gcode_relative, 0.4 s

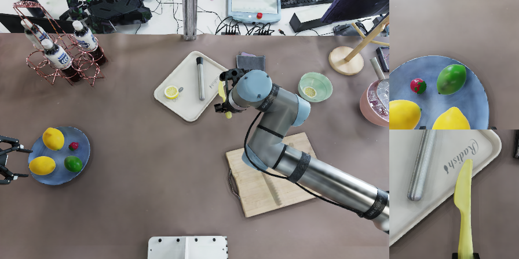R 572 -157 64, 25 5 -97, 20 -98 0, 20. L 353 518 116, 3 -47 -88, -100 -7 0, 75. Camera 212 -14 816, 35 -2 -94, -1 -100 1

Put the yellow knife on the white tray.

T1 G91 G1 X24.0 Y83.8 Z22.5 A0.0 B0.0 C0.0 S0.0
T2 G91 G1 X0.0 Y0.0 Z0.0 A0.0 B0.0 C0.0 S75.4
